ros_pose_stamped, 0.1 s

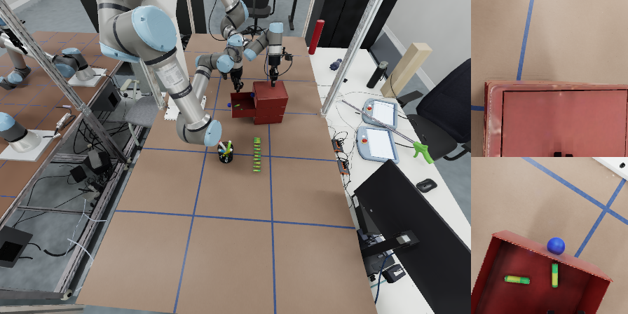R 370 -48 215, 3 10 -99, -51 86 7, 26. L 596 -12 232, 6 -42 -90, 14 -89 43, 8. Camera 431 -1133 1009, -4 58 -82, 100 6 0
right_pose: {position: {x: 0.3697, y: -0.0477, z: 0.2154}, orientation: {x: -0.263, y: 0.963, z: 0.046, w: 0.030}}
right_gripper: {position: 0.0258}
left_pose: {position: {x: 0.5964, y: -0.0124, z: 0.2322}, orientation: {x: 0.973, y: 0.077, z: 0.015, w: 0.218}}
left_gripper: {position: 0.0082}

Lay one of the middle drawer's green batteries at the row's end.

right_pose: {position: {x: 0.3685, y: -0.0487, z: 0.1907}, orientation: {x: -0.263, y: 0.963, z: 0.045, w: 0.029}}
left_pose: {position: {x: 0.5964, y: -0.0124, z: 0.2323}, orientation: {x: 0.973, y: 0.077, z: 0.014, w: 0.218}}
left_gripper: {position: 0.0076}
